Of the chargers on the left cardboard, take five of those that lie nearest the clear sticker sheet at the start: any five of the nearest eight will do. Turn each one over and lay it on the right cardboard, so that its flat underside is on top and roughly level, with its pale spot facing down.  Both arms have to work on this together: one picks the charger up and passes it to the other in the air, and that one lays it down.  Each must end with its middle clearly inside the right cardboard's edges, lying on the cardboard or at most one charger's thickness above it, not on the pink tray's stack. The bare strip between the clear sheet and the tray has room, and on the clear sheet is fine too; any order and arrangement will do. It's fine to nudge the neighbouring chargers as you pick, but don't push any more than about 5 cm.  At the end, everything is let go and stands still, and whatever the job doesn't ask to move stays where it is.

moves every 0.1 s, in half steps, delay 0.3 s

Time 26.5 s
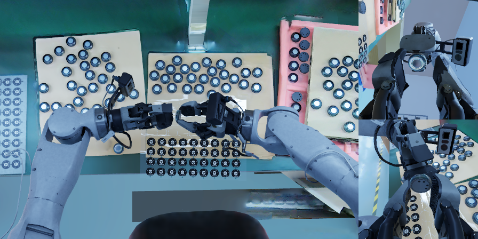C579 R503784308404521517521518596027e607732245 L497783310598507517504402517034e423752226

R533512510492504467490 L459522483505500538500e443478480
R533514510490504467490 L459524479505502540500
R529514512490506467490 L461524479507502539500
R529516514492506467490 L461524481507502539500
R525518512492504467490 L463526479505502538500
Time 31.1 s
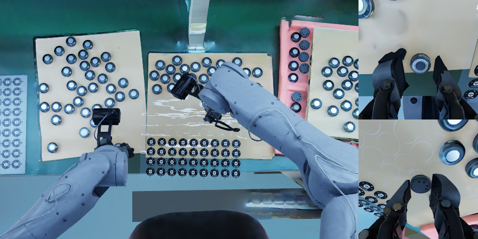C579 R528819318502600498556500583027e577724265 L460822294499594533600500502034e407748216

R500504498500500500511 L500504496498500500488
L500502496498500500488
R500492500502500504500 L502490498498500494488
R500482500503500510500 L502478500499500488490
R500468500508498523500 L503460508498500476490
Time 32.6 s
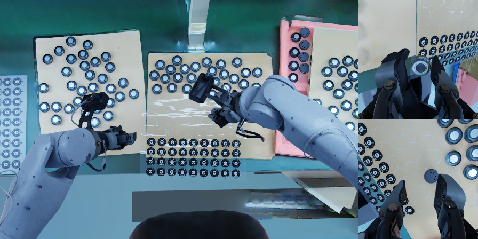C579 R524801315451586512546513588040e607722253 L472803299554581524582443504027e408750211

R495466486510496533500 L528466524495498464490
R493466487510496533500 L532468522495498462490
R491466485510496533500 L532470524495498462490
R489466485510496533500 L534472523493498461490
R487468485510496533500e508522473 L534472523493498461490
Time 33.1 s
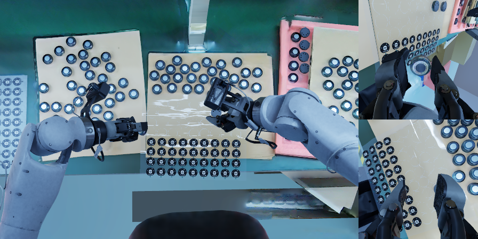C579 R521792312426566516536518592040e615723244 L481793304579558520557418508027e415752214

R483472487510496533500e502528476 L537474519495500462490
R483476489508498531500 L535476517495500466490e526502524
R488488493503498518500 L521488512497498480490e509498515
R484492495503498516500 L520494507499498484490
R480488499507498519500 L522492504497500480490
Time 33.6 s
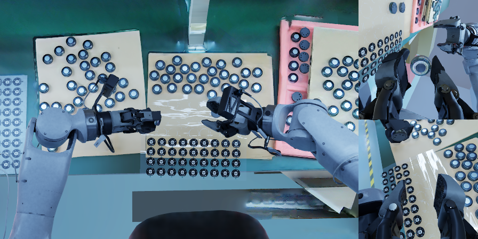C579 R517783308410539518527518595040e617727239 L492785308595527517525404514027e423754219

R480492495505498516500 L522492506497500480490
R486492497503498514500 L516492507499498484490
R488494499503498514500 L514494503499500486490
R488498503503498514500 L512496501497500484490e503496512
R488500501503498512500 L512498501497498484490e501496512
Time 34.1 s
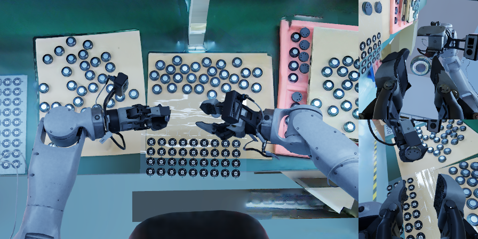C579 R513781307405525517522518596040e614731239 L497783310598513517510402517027e427755223

R488500501503500512500 L510506499499500488490
R488498501505498514500 L512502499499500488490
R492500501503498508500 L510498499499500492490
R496502502
hold
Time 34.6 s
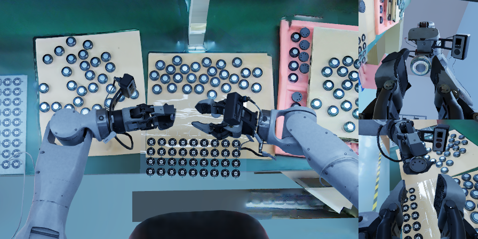C579 R510780307402512516518517597040e611734239 L501782310599499517496402519027e429754225

hold
hold
hold
hold
hold
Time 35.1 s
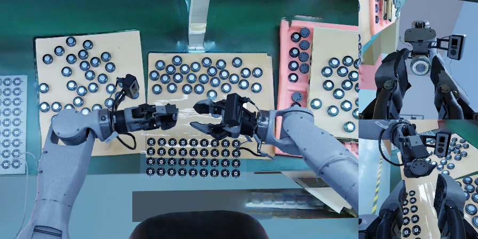C579 R510781307402511516518517597040e609736240 L501782310598498517495402520027e430754226

R474504500
R450508502
R448506502
R460504503
R478504502 Le485494507
R488502501 Le483492507
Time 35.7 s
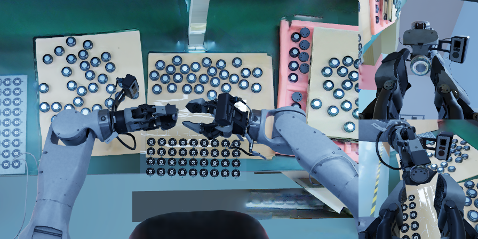C579 R503781308402511516518516597040e606737241 L501782310598498517495402519027e430754226

R496502504498500500474 L498504500
R498500502498500500474
R500500502500500500484
R502500500500500500487
R500500500500500500487 L500498502502500498514
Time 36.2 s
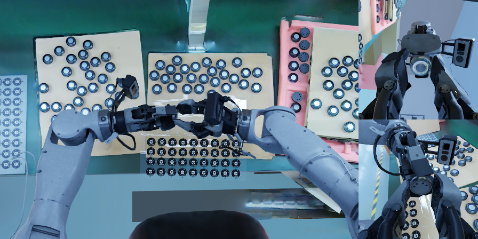C579 R499782308402511516518517597028e604738243 L501782309599498517495402520027e429754226

R500500500500500500487 L500498500502500498508
hold
hold
hold
hold
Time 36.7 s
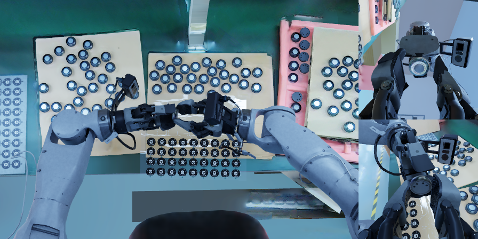C579 R499782308402511516518517597028e604738243 L501782310598497517494402518035e428753227

R508500501498502496490 L488504503502502504500
R516500499499502492490 L478506504505504508500
R526502496495502482490 L467506514515510519500
R532506496492504473490 L463510517520514526500e463468541
R534504495492504471490 L460508525522514528500e464462547
R534508495492504471490 L462516523522514530500
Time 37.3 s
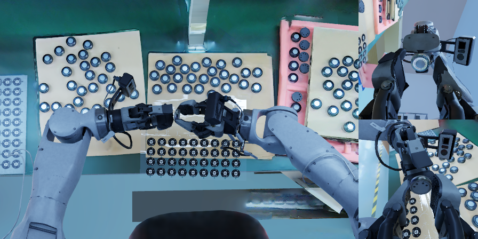C579 R502783308403519517520518596028e607736242 L498784310599504513502401515034e426751229

R532510496494504471490 L466514524522516530500
R530512496494504471490 L466514526520516528500
R528514496492504473490 L466514530522514528500
R528514496492504473490 L466516530522514528500
R526516496492504471490 L468516530522514528500e491458541
